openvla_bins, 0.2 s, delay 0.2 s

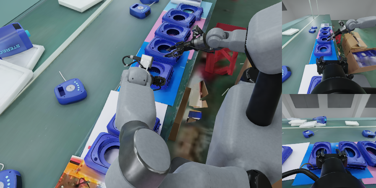R 148 -239 1263, -76 14 63, 37 -71 60, 59. L 63 -74 993, 28 -11 95, 93 28 -24, 79. Camera 985, 0 -64 -77

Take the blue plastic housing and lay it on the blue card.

done
